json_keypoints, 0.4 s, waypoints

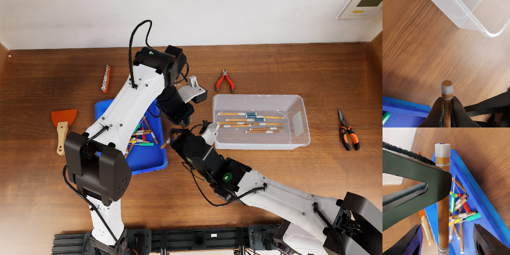R 293 62 150, 69 51 -52, -31 -44 -84, 45. L 331 36 162, -22 -33 -92, -72 -58 38, 7. Camera 67 30 794, 37 -2 -93, -3 -100 1
{"right": {"points": [210.4, 0.7, 212.0, 302.9, 75.9, 176.7, 282.8, 47.2, 122.4]}, "left": {"points": [356.8, 74.9, 272.7, 321.0, 27.9, 167.3, 340.7, 43.6, 157.2]}}

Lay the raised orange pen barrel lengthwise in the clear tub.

{"right": {"points": [210.7, 1.8, 215.5, 297.2, 67.1, 162.9, 291.0, 58.6, 146.0]}, "left": {"points": [356.7, 74.9, 272.7, 323.6, 29.9, 166.0, 338.1, 41.5, 158.5]}}
